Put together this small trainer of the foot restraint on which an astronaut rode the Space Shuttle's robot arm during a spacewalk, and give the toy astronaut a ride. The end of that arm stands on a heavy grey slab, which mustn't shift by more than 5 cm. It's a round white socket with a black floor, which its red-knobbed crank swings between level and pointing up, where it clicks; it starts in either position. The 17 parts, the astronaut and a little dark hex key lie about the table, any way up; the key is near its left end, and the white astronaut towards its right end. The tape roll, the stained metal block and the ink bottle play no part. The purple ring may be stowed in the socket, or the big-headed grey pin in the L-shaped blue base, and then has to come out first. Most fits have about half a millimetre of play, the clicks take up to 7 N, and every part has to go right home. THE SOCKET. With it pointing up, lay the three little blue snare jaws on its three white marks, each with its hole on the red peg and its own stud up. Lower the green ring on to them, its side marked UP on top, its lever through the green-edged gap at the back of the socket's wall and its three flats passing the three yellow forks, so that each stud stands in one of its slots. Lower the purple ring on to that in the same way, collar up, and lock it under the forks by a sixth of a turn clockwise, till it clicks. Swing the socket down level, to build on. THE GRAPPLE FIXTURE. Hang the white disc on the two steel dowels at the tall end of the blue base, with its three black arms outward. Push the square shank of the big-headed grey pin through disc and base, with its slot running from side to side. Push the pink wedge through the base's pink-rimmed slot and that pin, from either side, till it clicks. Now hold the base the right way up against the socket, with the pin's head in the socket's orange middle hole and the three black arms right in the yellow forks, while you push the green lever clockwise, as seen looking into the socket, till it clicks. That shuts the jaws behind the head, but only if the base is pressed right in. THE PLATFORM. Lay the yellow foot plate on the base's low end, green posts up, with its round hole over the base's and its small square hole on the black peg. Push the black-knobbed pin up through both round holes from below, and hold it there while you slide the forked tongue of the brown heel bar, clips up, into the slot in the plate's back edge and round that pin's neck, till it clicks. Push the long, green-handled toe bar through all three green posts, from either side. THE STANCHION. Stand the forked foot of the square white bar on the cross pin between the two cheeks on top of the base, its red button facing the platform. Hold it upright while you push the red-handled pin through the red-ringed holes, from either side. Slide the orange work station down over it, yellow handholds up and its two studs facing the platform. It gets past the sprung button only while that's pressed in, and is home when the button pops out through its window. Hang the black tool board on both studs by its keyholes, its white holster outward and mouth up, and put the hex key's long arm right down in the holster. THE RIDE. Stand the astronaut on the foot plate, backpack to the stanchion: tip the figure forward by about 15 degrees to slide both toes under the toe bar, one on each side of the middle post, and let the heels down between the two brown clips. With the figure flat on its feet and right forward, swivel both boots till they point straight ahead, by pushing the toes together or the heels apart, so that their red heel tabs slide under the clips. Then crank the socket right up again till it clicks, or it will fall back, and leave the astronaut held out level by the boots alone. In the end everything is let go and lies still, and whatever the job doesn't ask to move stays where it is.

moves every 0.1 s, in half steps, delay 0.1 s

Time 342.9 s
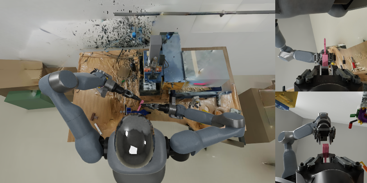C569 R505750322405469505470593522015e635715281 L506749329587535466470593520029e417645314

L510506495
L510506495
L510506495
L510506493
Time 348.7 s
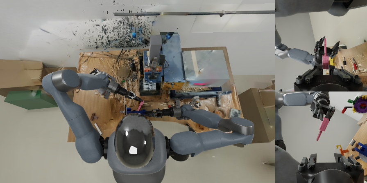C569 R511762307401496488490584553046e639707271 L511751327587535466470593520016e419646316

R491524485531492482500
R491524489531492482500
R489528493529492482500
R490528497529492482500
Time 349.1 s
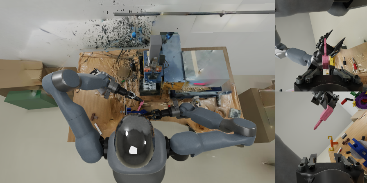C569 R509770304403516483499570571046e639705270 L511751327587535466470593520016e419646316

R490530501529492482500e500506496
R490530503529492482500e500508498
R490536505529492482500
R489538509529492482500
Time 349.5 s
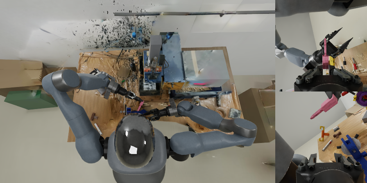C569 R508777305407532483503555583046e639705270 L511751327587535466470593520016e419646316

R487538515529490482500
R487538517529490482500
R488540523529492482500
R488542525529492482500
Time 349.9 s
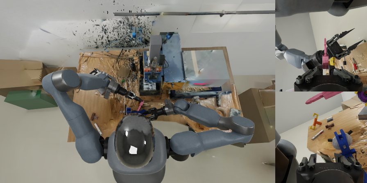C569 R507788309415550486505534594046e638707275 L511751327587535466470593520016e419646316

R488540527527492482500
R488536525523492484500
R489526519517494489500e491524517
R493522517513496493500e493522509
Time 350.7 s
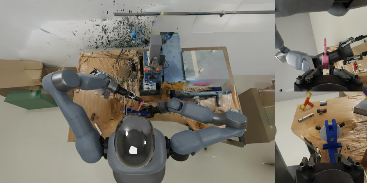C569 R505799316425566494501511599046e635713282 L511751327587535466470593520016e419646316

R497508508506498498500
R499508508504500498500
R497508508504500498500
R499510508506498496500
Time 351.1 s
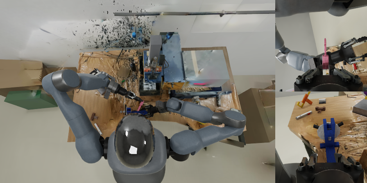C569 R504801318426567496501507600046e634714283 L511751327587535466470593520016e419646316

R498506504
hold
hold
hold
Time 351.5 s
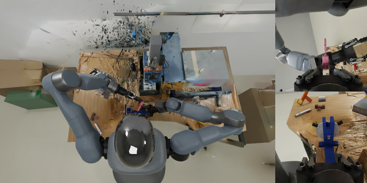C569 R504802319427568496500505600046e633714284 L511751327587535466470593520016e419646316

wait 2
R490514507504500498500
R485524509506498498500
R484524505504498498500
R490522505
R490518503502500498500
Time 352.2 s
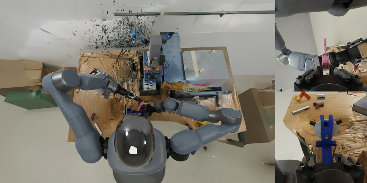C569 R502806321428570498500502600046e632717287 L511751327587535466470593520016e419646316

R492514503
R494510500502498498500
R496512502
R494510502
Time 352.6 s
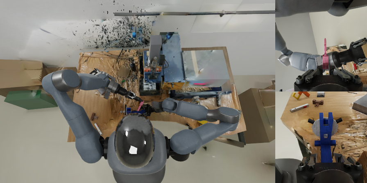C569 R500808322429571499499500600046e630719290 L511751327587535466470593520016e419646316

R494510502502500498500
R496510500
R496504496
hold
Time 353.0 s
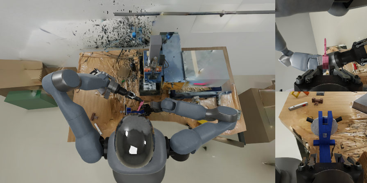C569 R499810323430572500499499600046e629719291 L511751327587535466470593520016e419646316

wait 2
R518494499
R532488500
R536486503
R526486500
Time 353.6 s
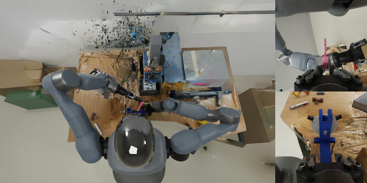C569 R503809322430572499499500600046e631718288 L511751327587535466470593520016e419646316

R520488500
R512492501
R502500502
R496504500
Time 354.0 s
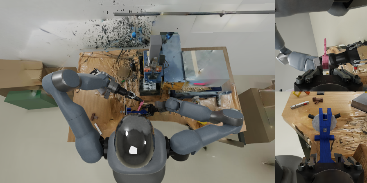C569 R507808322430572500499499600046e633715286 L511751327587535466470593520016e419646316

R494508500
R494510498
R494510498
R494510498
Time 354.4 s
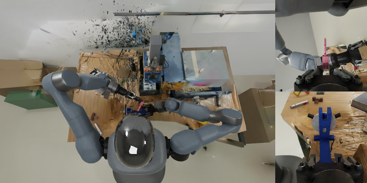C569 R505809322430572500499499600046e632716287 L511751327587535466470593520016e419646316

R496508498
hold
hold
hold
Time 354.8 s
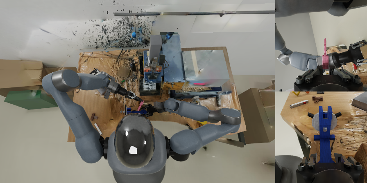C569 R505810322430572500499499600046e632717287 L511751327587535466470593520016e419646316

hold
R500498500488510501500
R500498500478522500500
R500498504476526500500
R498496500474526500500
R500498500474526500500
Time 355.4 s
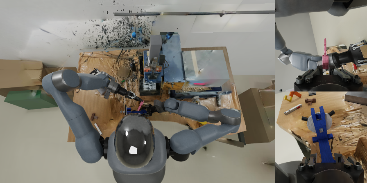C569 R505810322430571499516518597046e632718286 L511751327587535466470593520016e419646316

R500496500476526500500
R502498500474526500500
R500496500474526500500
R502498502474526498500
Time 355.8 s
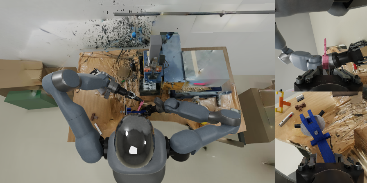C569 R504810322430571499535535587046e632719285 L511751327587535466470593520016e419646316

R502496500474526500500
R500496500476526500500
R502498498474526500500
R500496498474526500500
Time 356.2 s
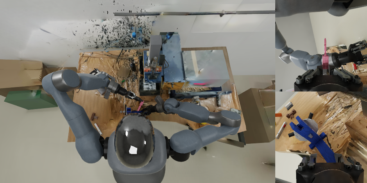C569 R505809322430571499548549572046e632720284 L511751327587535466470593520016e419646316

R502496502474526498500
R500496500476524500500
R498496500476524500500e500490506
R500496498474526500500e501488508
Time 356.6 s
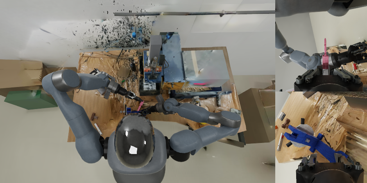C569 R505809322430571498561561551046e632720284 L511751327587535466470593520016e419646316

R500494502476526500500
R500496500476526500500
R500496500474526500500
R500496500474526500500
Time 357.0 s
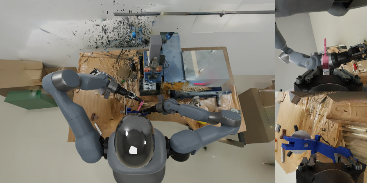C569 R504809322430571498568568526046e632719285 L511751327587535466470593520016e419646316

R500496502476526500500
R498496502476526500500
R500496500474526500500
R500494500474526500500
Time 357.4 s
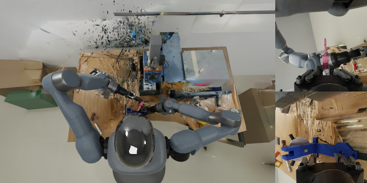C569 R504808322430571498571570498046e632720284 L511751327587535466470593520016e419646316

R500496502474526500500
R498496502476526500500
R500496502476526500500
R498494498474524500500
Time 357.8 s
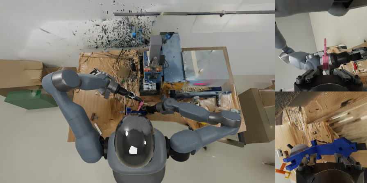C569 R504808322429571499568567471046e632720284 L511751327587535466470593520016e419646316

R500496500474526500500
R498496502476526500500
R500496500474526500500
R498494500474526500500e482624399
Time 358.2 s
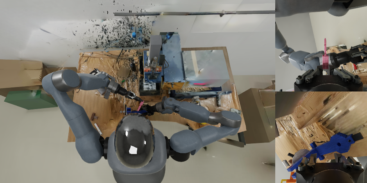C569 R504807322430571498561559447046e631723282 L511751327587535466470593520016e419646316

R498496498470530502500e456664367
R500496498468534502500e440652372
R504498500468536502500e431628387
R502496500472532502500
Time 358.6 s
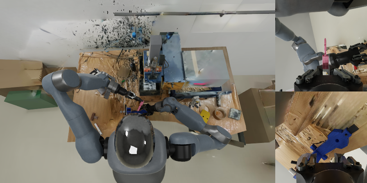C569 R504807321430571498547544423046e622749262 L511751327587535466470593520016e419646316

R498494502474528502500
R498492502474528502500e444558456
R496494500474528502500e445552460
R498494502474526502500
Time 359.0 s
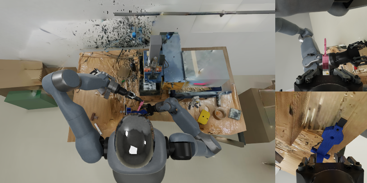C569 R504807321429570499529528408046e612762252 L511751327587535466470593520016e419646316

R498494502474526500500
R500496504474528500500e454534477
R498496502476526502500e448536472
R490502501484518501500
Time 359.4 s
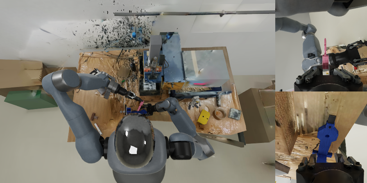C569 R504806321429570499513511401046e605768248 L511751327587535466470593520016e419646316

R486510503490510501500
R486512501494506500500e469518492
R490510503496506500500e467518490
R490506501496506500500
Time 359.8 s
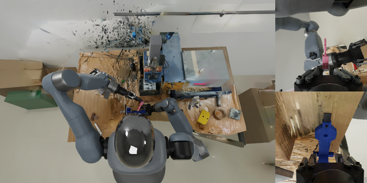C569 R501808321428570499505504400046e598772246 L511751327587535466470593520016e419646316

R494508500
R492506501496504500500
R492508501496504500500e480510496
R494506502e480510496
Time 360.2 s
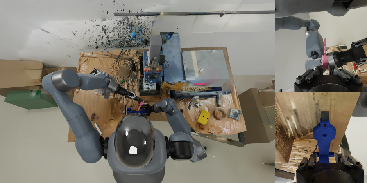C569 R499810322429570499502501400046e595773245 L511751327587535466470593520016e419646316

hold
hold
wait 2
R506496502512492497500
R510492501526484496500
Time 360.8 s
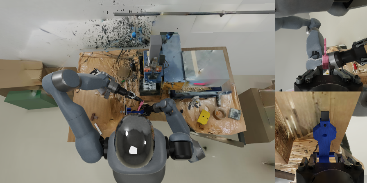C569 R499810322429570500503503400046e594774244 L511751327587535466470593520016e419646316

R512490499532480496500
R510490497532478494500
R510490499532478494500
R510488499532478496500
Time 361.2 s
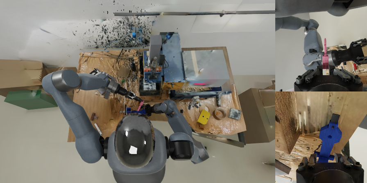C569 R502808323431572506519527406046e600770242 L511751327587535466470593520016e419646316

R512490497532480496500
R512490497532480494500
R512490497532480494500
R510490497532480496500
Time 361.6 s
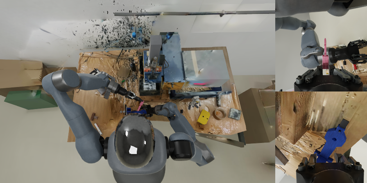C569 R504807323433573513532544416046e605767240 L511751327587535466470593520016e419646316

R510490495530478496500
R512490499530478494500e533468489
R512490501532480494500
R510490497532480496500
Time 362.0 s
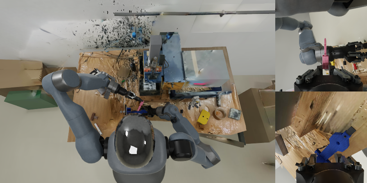C569 R507805324433572520547562437046e612760237 L511751327587535466470593520016e419646316

R510490495530480496500
R512490497530480494500
R512490497532478494500
R512490497532478496500
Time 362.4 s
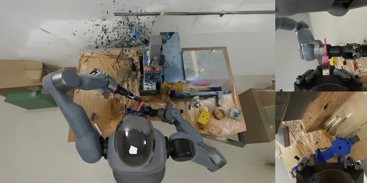C569 R509803324432569527558572461046e617753233 L511751327587535466470593520016e419646316

R512490497530480496500
R512490497530480494500e547442506
R510490497532480494500e554434518
R512494495530478494500
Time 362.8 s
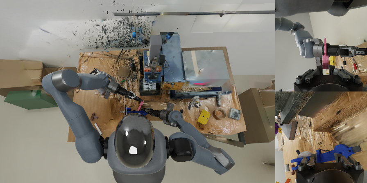C569 R512800325431564533565575488046e624744232 L511751327587535466470593520016e419646316

R510494493528478496500
R514494499530480494500
R514494497530480494500e536438521
R512492499532480494500e536434529
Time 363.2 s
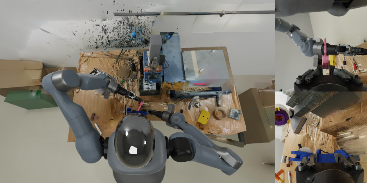C569 R514798325428559536567573515046e630734234 L511751327587535466470593520016e419646316

R514496497532480494500
R512496495530480496500
R514496497528480494500
R514494501530480494500
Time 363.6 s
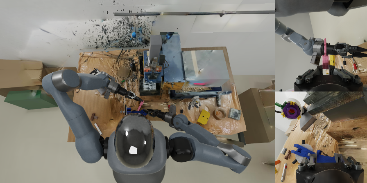C569 R516797324425554538566565538046e635725237 L511751327587535466470593520016e419646316

R514492501532480494500
R514496499530480494500
R514494499530480494500
R514494501532480494500
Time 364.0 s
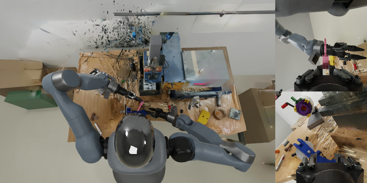C569 R518795325421548538561550561046e637719239 L511751327587535466470593520016e419646316

R514494501530480494500e504486502
R514494501530480494500
R514494503532480496500
R514494501532480496500
